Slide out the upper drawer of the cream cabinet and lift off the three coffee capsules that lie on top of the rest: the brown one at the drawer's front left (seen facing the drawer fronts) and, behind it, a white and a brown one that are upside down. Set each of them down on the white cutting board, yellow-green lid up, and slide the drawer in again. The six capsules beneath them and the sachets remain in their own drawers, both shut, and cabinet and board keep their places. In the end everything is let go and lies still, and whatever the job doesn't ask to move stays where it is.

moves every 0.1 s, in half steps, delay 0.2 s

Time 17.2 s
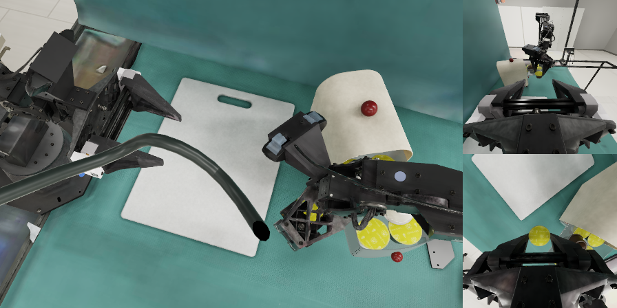C562 R525647302485597518575499566051 L478611315596511475475499403066

R450524515500486507490
R441530515500482507490
R433538518500480507490
R449522513501486506490
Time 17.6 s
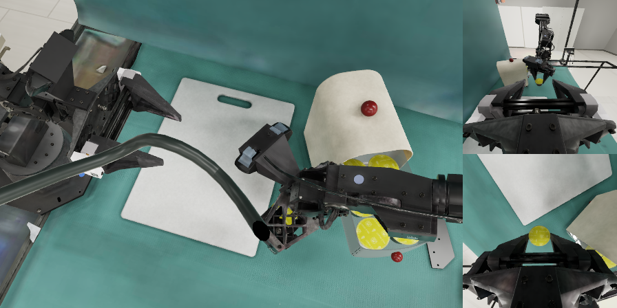C562 R517656304483597515567500574051 L478611315596511475475499403066

R444514516501486506490
R433514518500482507490
R432516519500482507490
R441508518500486507490
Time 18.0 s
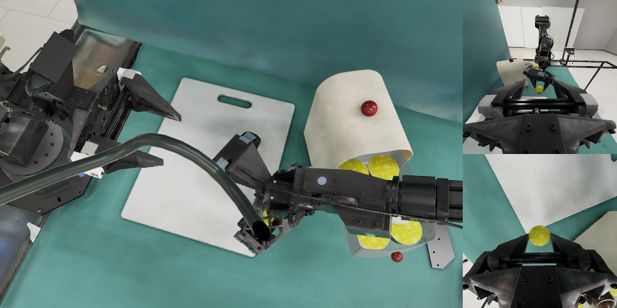C562 R509664305482597513559500581051 L478611315596511475475499403066

R452504514500490507490
R461502510500494507490
R470502509501496506490
R472494508503496508490
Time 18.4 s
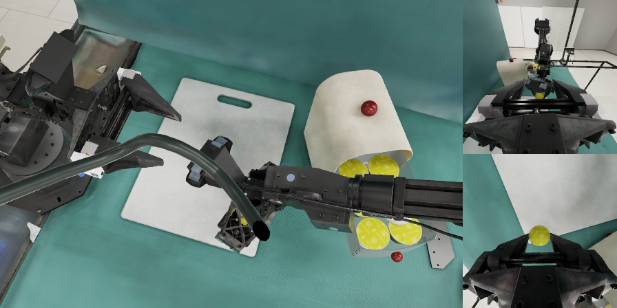C562 R502670307481598511553500585051 L478611315596511475475499403066

R480490505503498508490
R483490503501498509490
R487492506500500507490
R492496505
